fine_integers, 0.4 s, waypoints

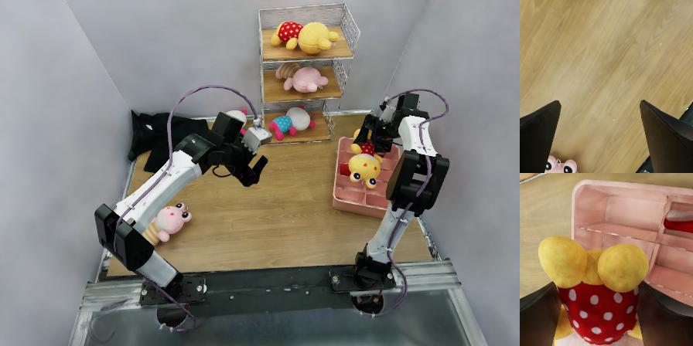R 433 -388 154, 52 28 -80, -14 -90 -41, 69. L 290 36 247, 36 -55 -75, -83 -55 0, 81. Camera -192 12 935, 56 -1 -83, -6 -100 -3
43348,-38822,15391,-26533,3516,-7147,6937,28992,3595,24694,23458,-12594,8845,8130

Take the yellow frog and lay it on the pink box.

43107,-40739,13991,-26280,2417,-7082,2838,29082,3504,25004,23378,-12545,9011,8180
